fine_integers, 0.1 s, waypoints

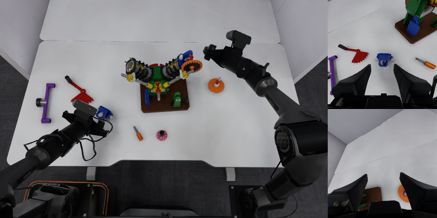R 514 -202 180, 75 24 -62, -4 -91 -41, 87. L 279 250 97, 64 -14 -75, -39 -91 -16, 60. Camera -1 3 849, 39 -1 -92, 1 -100 2
51356,-20168,17991,-25236,2970,-11252,8704,27949,25045,9652,-28497,6757,-10957,5951

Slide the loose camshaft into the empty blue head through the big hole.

51621,-20805,15850,-25651,2720,-12094,9390,28607,25004,7939,-29087,7171,-11330,6000
